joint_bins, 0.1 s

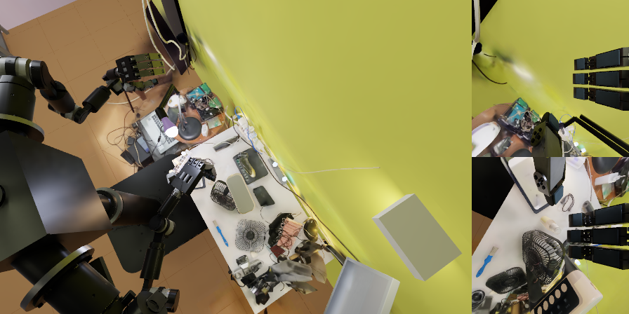R joints 92 -84 -125 -71 71 -29 -91, 334 -62 143, 14 -31 -94, -97 16 -20, 40, tips -110 -65 131, -107 -110 130, -83 -128 131, -61 -148 125. L joints -66 -74 -148 74 -147 -103 -31, 417 444 295, 78 2 -63, 63 0 78, 65, tips -112 58 136, -123 130 137, -98 150 137, -75 170 130. Camera 393 -329 1278, 13 22 -97, 85 -52 0

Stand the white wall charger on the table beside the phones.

125 130 129 122 128 129 127 88 128 128 128 128 128 128 128 128 128 128 128 128 128 128 128 128 128 128 128 142 128 128 128 128 128 128 128 128 128 128 128 128
